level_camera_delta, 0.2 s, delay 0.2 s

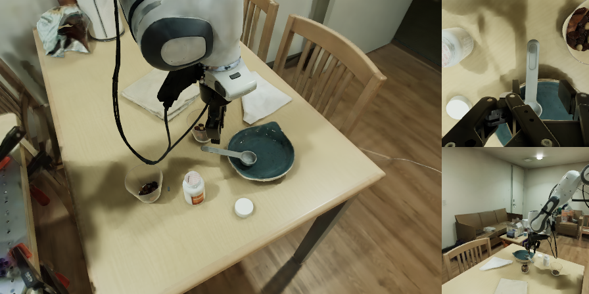R -7 503 455, 0 100 -1, 18 1 98, 48. Camera 620, 0 78 63, 100 0 0

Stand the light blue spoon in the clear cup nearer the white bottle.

R498531501500500500499
